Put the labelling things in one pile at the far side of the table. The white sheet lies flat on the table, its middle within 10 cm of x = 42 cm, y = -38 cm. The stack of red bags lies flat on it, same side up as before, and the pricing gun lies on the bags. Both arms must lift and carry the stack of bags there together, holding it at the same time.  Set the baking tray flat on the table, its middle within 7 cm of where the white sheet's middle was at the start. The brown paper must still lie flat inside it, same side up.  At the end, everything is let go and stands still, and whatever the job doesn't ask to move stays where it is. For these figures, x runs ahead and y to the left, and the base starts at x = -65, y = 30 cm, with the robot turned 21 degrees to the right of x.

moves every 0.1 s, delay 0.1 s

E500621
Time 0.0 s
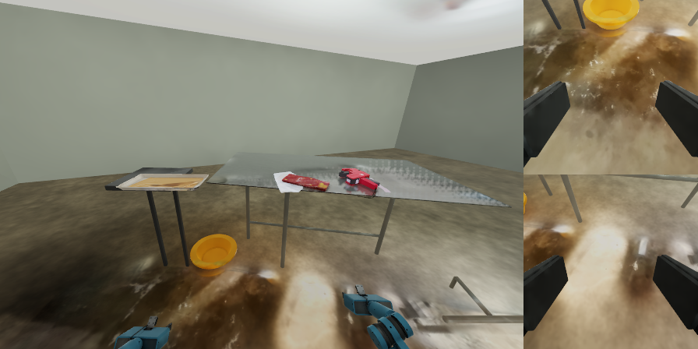C521 R605698389503566575600499497072e609661257 L398716368500568573600501499072e392664237 E500524

R500503498 L496498501 E500621
R500503498 L496498501 E500578
L497499501 E500522
L497499501
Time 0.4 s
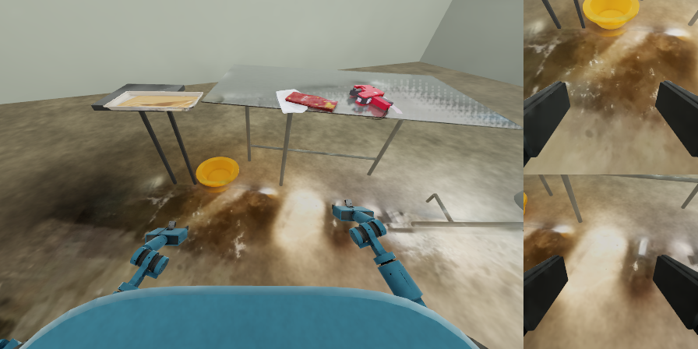C545 R605691384503566575600499497072e609654252 L398709364500569573600501498072e392658233 E500545

L497499501
R500493500e500493500 L499492501e499493501
R500486500e500486500 L499486501e500486500
R500482500e500484500 L499482500e500484500
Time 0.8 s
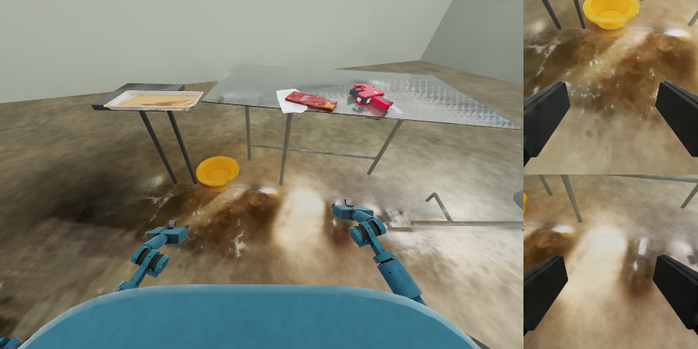C545 R605691384503566575600499497072e609654252 L398709364500569573600501498072e392657233 E500545

R500483500e500482499 L499482500e500481500
R500482500e500480499 L499481500e499480500
R501482500e500482500 L500482501e499482500
R501482500e500482500 L500483500e500482500
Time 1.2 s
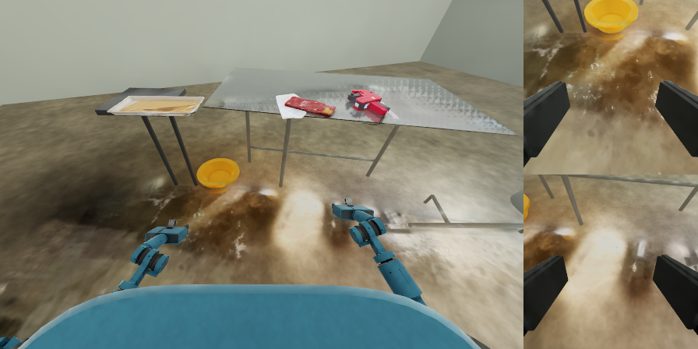C545 R605691384503566575600499497072e609654252 L398709364500569573600501498072e392658233 E500545

R500482499e500482499 L499482500e500482500
R500482500e500482500 L499482500e500482500
R500483500e500482500 L499482500e500482500
R500482500e500482500 L500482500e499482500
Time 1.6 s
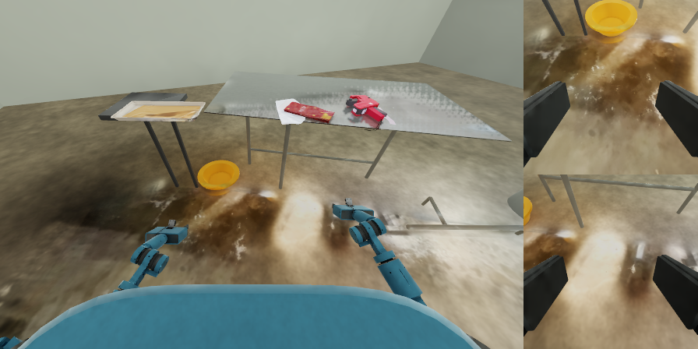C545 R606691384503566575600499497072e609654252 L398709364500569573600501498072e392658233 E500545

R500482500e500482500 L500482501e499482500
R500482500e500482500 L499482500e500482500
R500483499e500482500 L499482500e500482500
R500483500e500482500 L499482500e500482500
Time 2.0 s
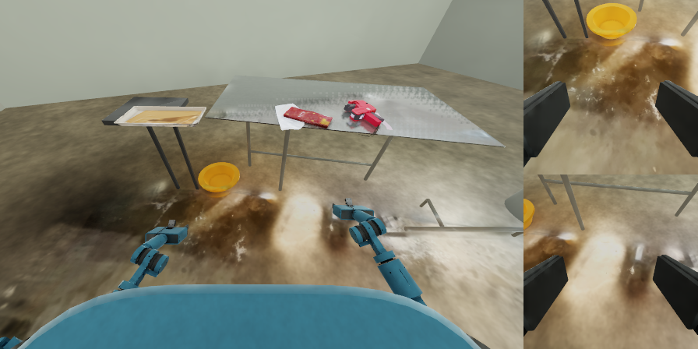C545 R606691384503566575600499497072e609654252 L398709364500569573600501498072e392658233 E500545

R500482500e500482500 L499482500e500482500
R500482500e500482500 L499482501e499482500
R500482500e500482500 L500482501e499482501
R500482500e500482500 L500482500e500482500
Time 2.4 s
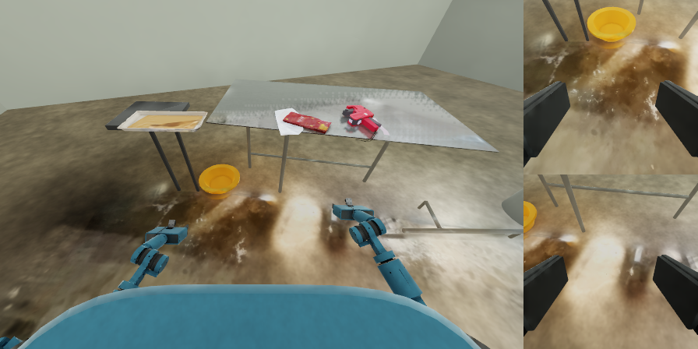C545 R606691384503566575600499497072e609654252 L398709364500569573600501498072e392658233 E500545

R500482500e500482500 L499482500e500482500
R500482500e500483500 L499482500e500482500
R500482500e500483500 L500482500e500482500
R500483500e500482500 L500482500e500482500
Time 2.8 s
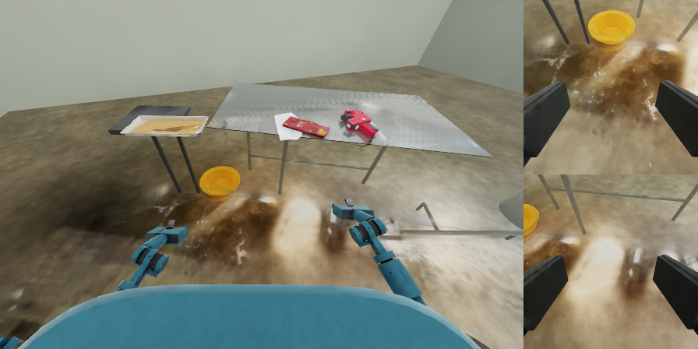C545 R606691384503566575600499497072e609654252 L398709364500569573600501498072e392658233 E500545

R500483500e500482500 L499482500e499482500
R500482500e500482500 L499482501e499482501
R500482500e500482500 L499482501e500482500
R500482500e500482500 L499481500e500482500
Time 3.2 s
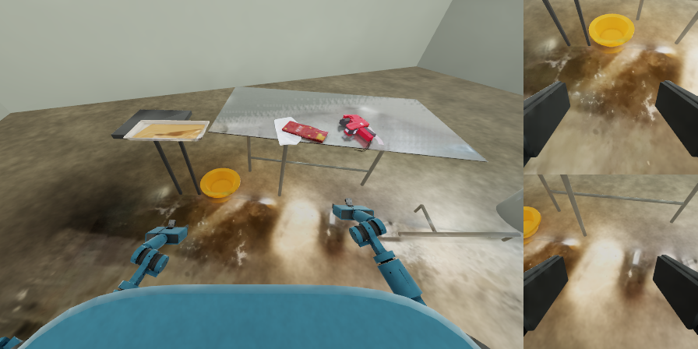C545 R606691384503566575600499497072e609654252 L398709364500569573600501498072e392658233 E500545

R500482500e500482500 L499482500e500482500
R500482500e500482500 L499482500e500482500
R500482500e500483500 L500482500e499482500
R500482500e500483500 L500482500e499482500
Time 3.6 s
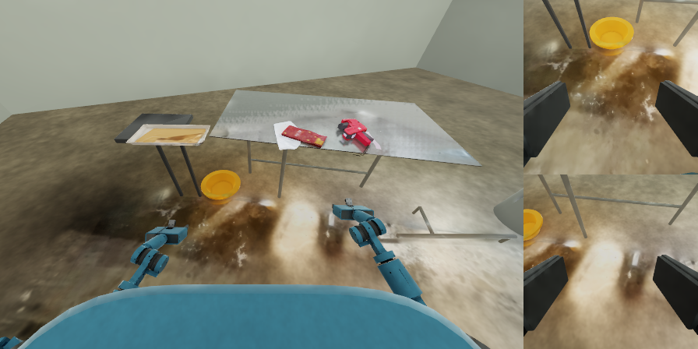C545 R606691384503566575600499497072e609654252 L398709364500569573600502498072e392658233 E500545

R500482500e500482500 L499482500e500482500
R500482500e500482500 L499482501e500482501
R500482500e500482500 L499482501e500482501
R500483500e500482500 L499482500e500482500
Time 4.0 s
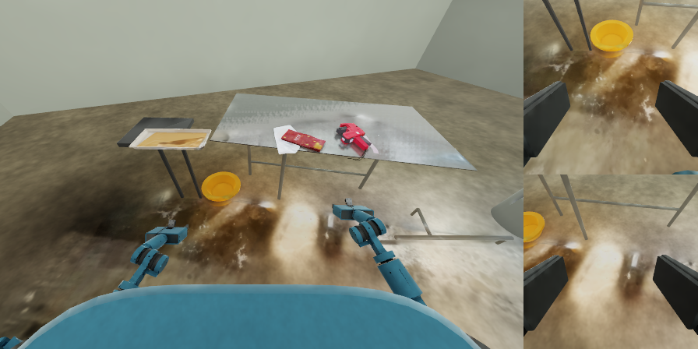C545 R606691384503566575600499497072e609654252 L398709364500569573600501498072e392658233 E500545

R500482500e500482500 L500482500e500482500
R500482500e500482500 L500482500e499482500
R500482500e500482500 L499482500e499482500
R500482500e500482500 L499482500e500482500
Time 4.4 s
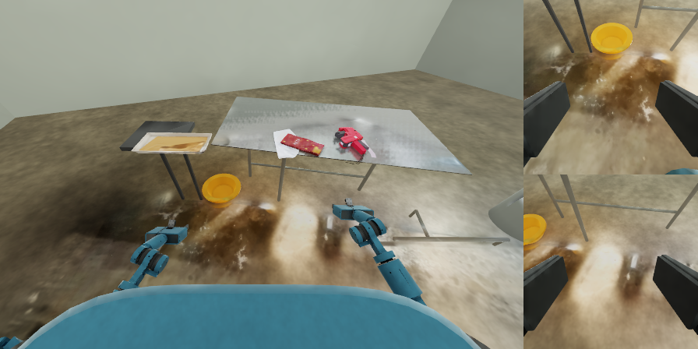C545 R606691384503566575600499497072e609654252 L398709364500569573600501498072e392658233 E500545

R500482500e500482500 L499482500e500482500
R500482500e500482500 L499481501e500482501
R500482500e500483500 L500481501e500482501
R500482500e500483500 L500482500e499483500
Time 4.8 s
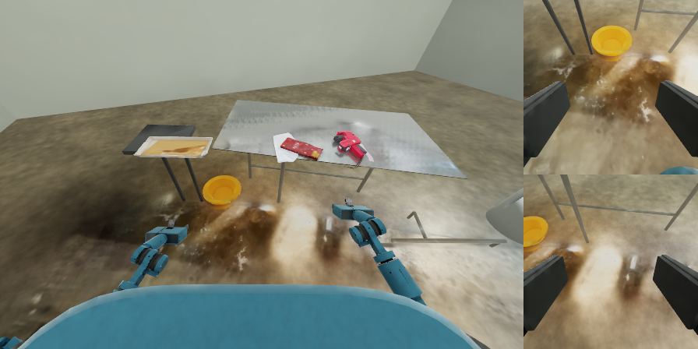C545 R606691384503566575600499497072e609654252 L398709364500569573600502498072e392658233 E500545

R500482500e500482500 L499482500e499482500
R500483500e500482500 L499482500e500482500
R500482500e500482500 L499482500e500482500
R500482500e500482500 L499482501e500482501
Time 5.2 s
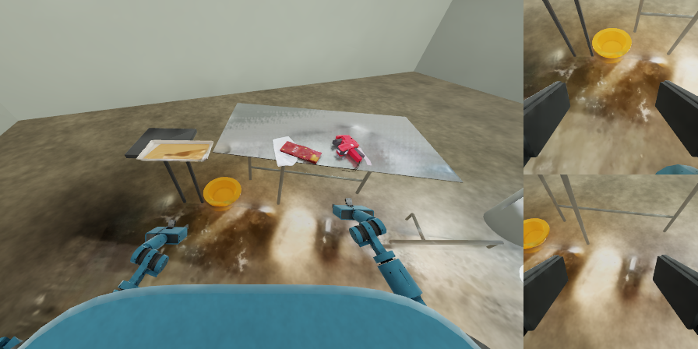C545 R606691384503566575600499497072e609654252 L398709364500569573600502498072e392658233 E500545

R500482500e500482500 L499482501e500482501
R500482500e500482500 L500482500e499482500
R500482500e500482500 L500482500e499482500
R500482500e500482500 L499482500e500482500
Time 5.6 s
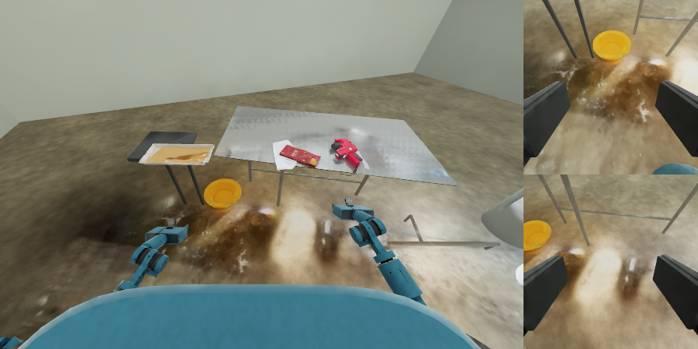C545 R606691384503566575600499497072e609654252 L398709364500569573600501498072e392658233 E500545

R500484500e500484500 L499483500e500484500
R500491500e500491500 L499490500e500491500
R501497500e500497500 L499497501e500497501
Re500499500 Le499499501
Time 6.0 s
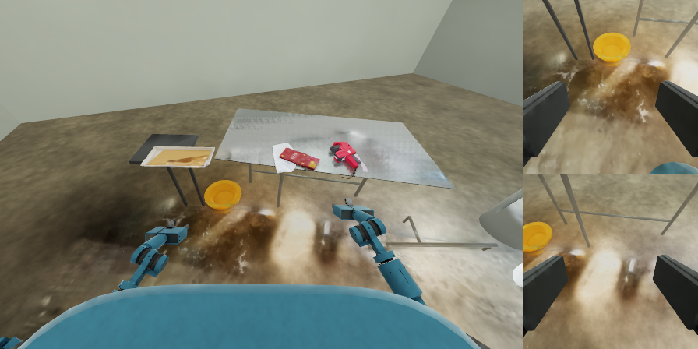C545 R606691384503566575600499497072e609654252 L398709364500569573600502498072e392658233 E500545

Re500499500 Le499499500
Re500499500 Le500499500
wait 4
R491495499499501500500 L508494500
R483491497497502501500 L516488500500498500500
R463481495495503502500e491496517 L533475502500496499485
R448472494493505502500e483493525 L547464502499495499485
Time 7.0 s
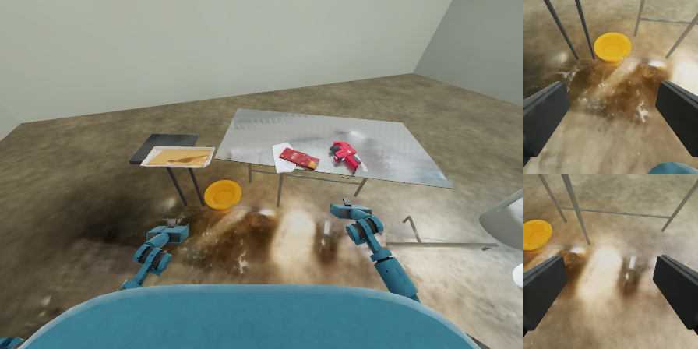C545 R600689382504569572600500494072e605654255 L402706364498569572600502501068e398658234 E500545

R441467494492505501500 L554458503500495499482
R437466494492505502500 L556457503500495498487e541496516
R436466494492505502500 L557457500499495498486e533494518
R436465494492505502500e460478539 L556456499500495500490
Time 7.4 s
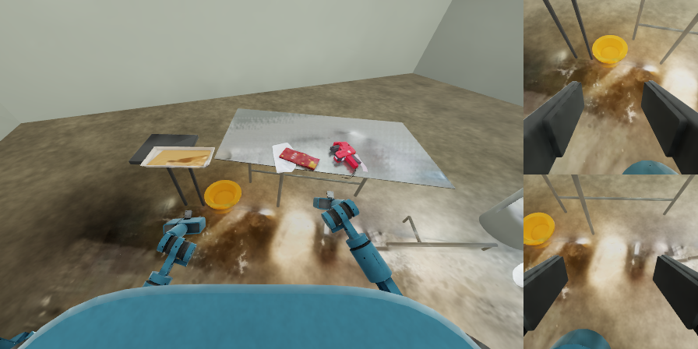C545 R576677379509578562599500485072e591649267 L424689364493570571600501509045e418656239 E500545

R436465494492505503500e464473540 L557457496500495499492
R439465494492505502500 L557457493500495498495e532488519
R436465494491505502500 L556457490500495498500e510493531
R435465493491505502500e458459535 L555457490500496500500
